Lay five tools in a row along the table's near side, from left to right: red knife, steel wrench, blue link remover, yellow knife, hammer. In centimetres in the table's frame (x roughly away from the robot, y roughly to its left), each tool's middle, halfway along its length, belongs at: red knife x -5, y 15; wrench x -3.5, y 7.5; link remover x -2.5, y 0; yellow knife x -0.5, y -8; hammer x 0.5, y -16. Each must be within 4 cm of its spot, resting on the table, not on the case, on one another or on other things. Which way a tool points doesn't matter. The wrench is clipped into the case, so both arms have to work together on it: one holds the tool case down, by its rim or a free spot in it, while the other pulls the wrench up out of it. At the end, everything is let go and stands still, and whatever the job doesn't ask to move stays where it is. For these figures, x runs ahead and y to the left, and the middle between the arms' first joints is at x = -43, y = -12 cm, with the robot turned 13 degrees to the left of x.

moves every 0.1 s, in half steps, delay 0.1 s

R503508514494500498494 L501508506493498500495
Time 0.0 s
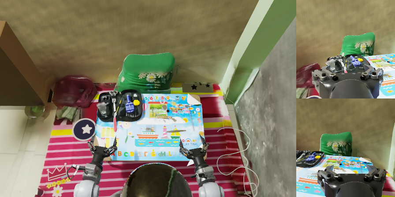C561 R552790357483528594598501517097e570769195 L451791359517528595599499483097e430768197

R507516526487502499494 L503514514486496500495
R514528559472504496481e554552597 L511522531473492502484e475540565
R519542581458504495484e678536667 L515534543461488501486e481560604
R520542601454502490471 L523534553454488501475
R527564606444498483479e802376814 L521540556450486501482
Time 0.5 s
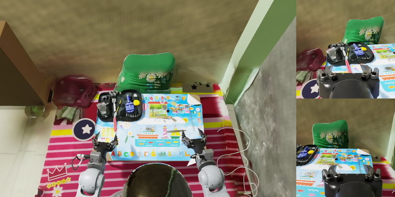C561 R555796370486547587599507512076e586775218 L453799365510549586599495491078e425775213

R543588611430502479470e742328844 L509574549433486512475e271434819
R575606620417506473479e675294856 L500596548418484516483e339420839
R605604610421510468477e616278815 L481598540418482521481e399418808
R630594601426516467486e566276766 L465590537421482523488e446420768
R629570576445518471488e532316690 L457564530438486522490e471428703
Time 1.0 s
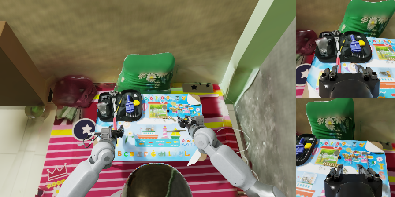C561 R548808390483576563598510515037e620755272 L462808375508575566599489501045e398771257

R613546557463516476494e509362622 L461536527459490519495e486442636
R573526528484508485500e501432553 L476510523486494510500
R523520498494502494500 L493508503
R500508493
hold
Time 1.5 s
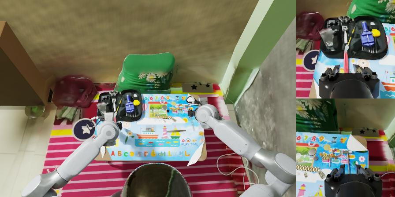C561 R564815399496588547600500507029e623732295 L457815379497588547600499508038e395762281

hold
hold
R497512505500494500500 L500514504
R495524511500490500500 L498526511500496500500
R500538512498494499495 L500540512e492484516
R500544512498496499495e490484522 L502546511e487476520
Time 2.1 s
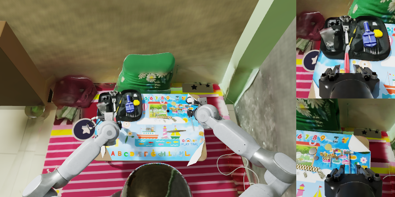C561 R563818401494588547599500511029e623732296 L457818381497588547600498510038e395762282

R497536508e494474525 L492534509
R505526503 L494522506
R503518499 L498514503e485474519
R500510500 L502512501e480466523
R500508500500500500475e500470514 L496504502501500503462
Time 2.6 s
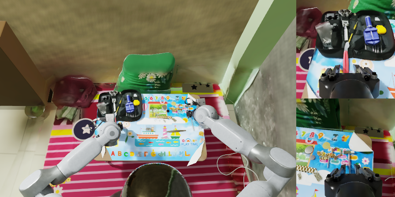C561 R563824402494588546599500512025e621730299 L457825382497588546599498510038e392758286

R501506498500500500475e501464517 L498504499500500500462
R507506497499500497485 L499504497500500500474e487476516
R503510495 L499504497500500500484e485470519
R503500495 L499496497499500502484
R503492495e503468509 L499488497499500502484
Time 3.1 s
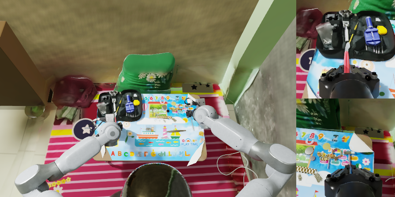C561 R562825403494588547599500512004e621725302 L456825383496588547599499511016e389752289

R502470497e506456509 L502466501
R504452498 L502446501e483460520
R504454498 L501444506e480454523
R502460501 L500454504
R502474504e504474500 L503480499
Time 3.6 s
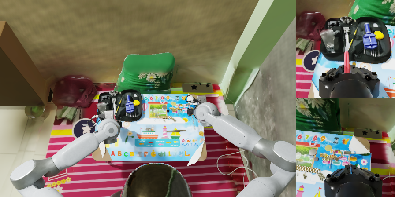C561 R563817402494589546599500512004e623718302 L456816382496589546599499511016e387746293

R501488503e502478504 L502492501
hold
R500504496
hold
hold
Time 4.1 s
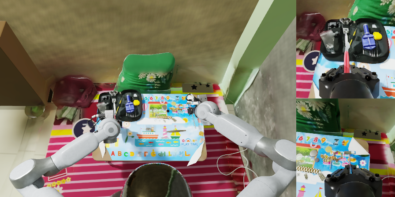C561 R563814402495589546599500512004e623715303 L456815382496588546599499511016e386745293

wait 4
R491500487 L502500482498502499490
R484500473500502500497 L501500465498504499490
R464502438499504502497 L507502423493508500490
R450504411499508502497e510498488 L512504389490512501490e460466470
R435502391499508502497e507506490 L516512387489514498490e462464471
R431502382498506499497 L515518400489516498490
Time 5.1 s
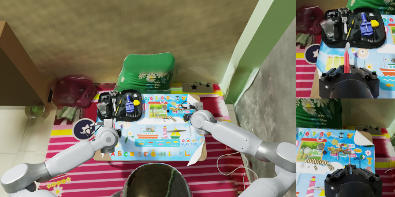C561 R556814389497588547600500506004e625716301 L457815366498591542600500505016e381742288

R427504381497506501497 L511536431494510498490
R428502387499506502497 L509552453
R437514402499504502497e484542506 L503548473
R448526419497504501497e480546509 L500536486
R466536449 L499518497498498499516e502494508
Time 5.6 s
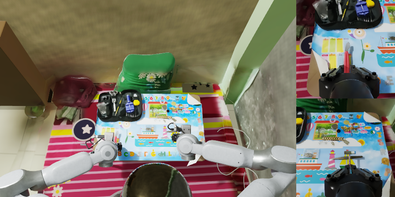C561 R541816363501588547600500498004e623722301 L458823354501592540600499499016e377740283

R473546471 L503510495498500499516e500490512
R491544485 L502502501500500500514
R497532491 L499504497499500502505
R499514497500500500519 L501504498
R499508497500500500519 L504504498
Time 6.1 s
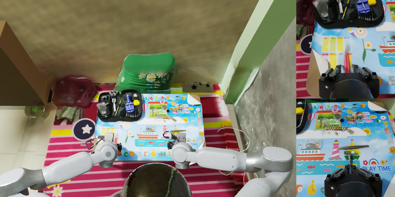C561 R538824358501588547600500497005e620728302 L458824353501592539600499499031e377739284

R498504499500500500515
R499504497498500499505
R499504497
hold
hold
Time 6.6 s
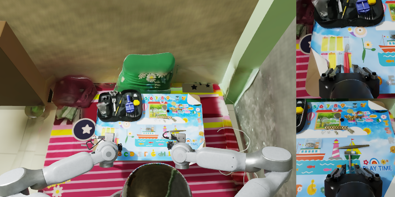C561 R537824358501588547600500497022e620728302 L459825353501592539600499499032e378739284

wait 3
R500484500 L500484500
R500468500 L500468500
R494432520503494502500 L506438523503498499500
R492410535503488502500 L512420544
R489426562506480502492 L531444589506494499511
R486454574508472503492 L541480617506490499511
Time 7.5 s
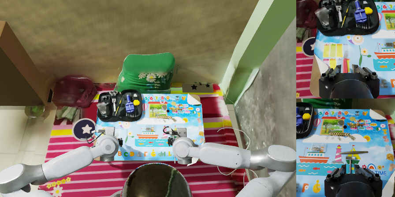C561 R536812361497589546600500505021e622723302 L461813359500592539600499501033e380738289

R496478557506480502492 L537502626503488499516e566508586
R503486540504490500500 L534502629504488500511e567494584
R500492519 L530502627506488502514
R501494510 L531506618503488502509
R500496504 L524504599502490501510
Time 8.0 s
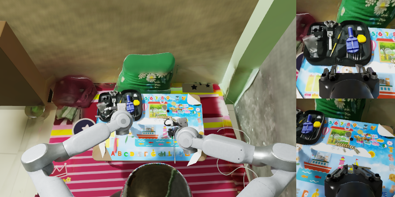C561 R534808371490587548598501518013e623719302 L472812390497590543600499509055e397740308

R500496504 L518502583502492501506e550480549
R500496504 L506502556502494501506e529474536
R501496503 L502500537
L499504513
L500502504
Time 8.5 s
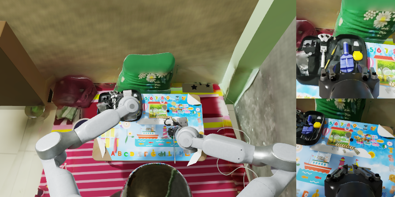C561 R534808372490587548598501518013e623719302 L476813405495590543599499514064e407738318

hold
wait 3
L502514508500498500500
L501528517
L496544517
L493552515500496500500
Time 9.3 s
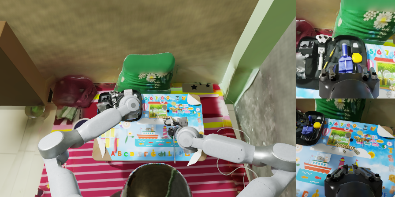C561 R534808372490587549598501518013e623719302 L477816408495590544599499514065e409738319

L496542507e510498507
L496530502e505492508
L495510504499500502460
L498504503499500502460
L500502500500500500471
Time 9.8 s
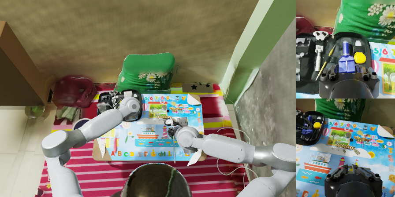C561 R534808372490587549598501518013e623719302 L476823410494590543599499515051e411738320

L497502498500500500479
L497496498500500500479
L497488498500500500479
L498466499
L501446503e489468510
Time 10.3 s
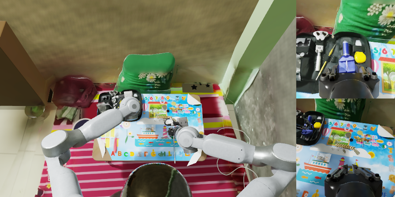C561 R534808372490587549598501518013e623719302 L476822409494590543599499515047e411738320

L501446506e490466512
L498456503
L496480500
L499492502
hold
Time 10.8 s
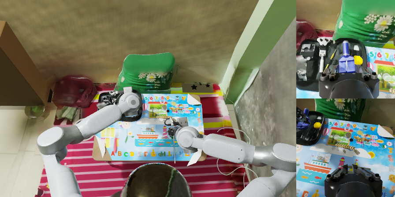C561 R534808372490587549598501518013e623719302 L476813409494590543599499515047e409733321

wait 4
L503498485
L508498469
L526502431500506500490
L538504401500510500490
L549504377503512499490
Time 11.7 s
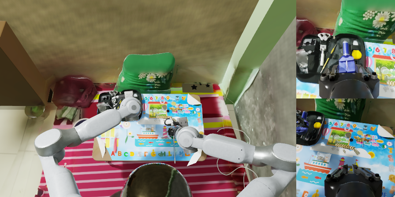C561 R534808372490587549598501518013e623719302 L479812401494590544599499514047e406733320

L551502369503512499490
L553502363500514500490e486506489
L551502366501514498490e494504494
L547500376503512499490
L542504380500512500490
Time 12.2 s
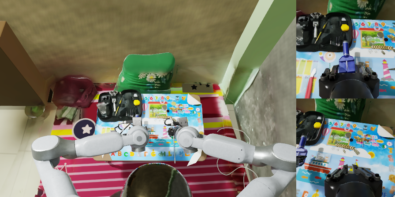C561 R534808372490587549598501518013e623719302 L490812369498588547600499505047e403736316

L538520403498510499490
L530534427500508500490e516504508
L518550454e516498513
L511554476
L501544491
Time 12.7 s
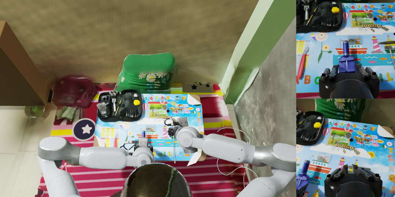C561 R534808372490587549598501518013e623719302 L496819351501588547600499499047e406739316

L500534493
L504516498499500497516e506484513
L504508498498500499516e507474519
L502502501500502500513
hold
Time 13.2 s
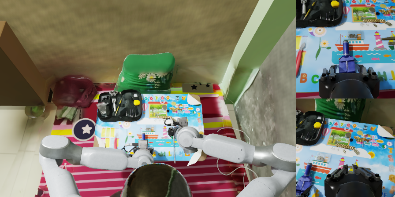C561 R534808372490587549598501518013e623719302 L497825350501588547600499499060e407738318

hold
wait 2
R486502510500496500500 L499484497
R474502519501494498500 L500466500
R442502541504488500500 L492430516500498500500
R417504558505480503500 L481404533e478430519
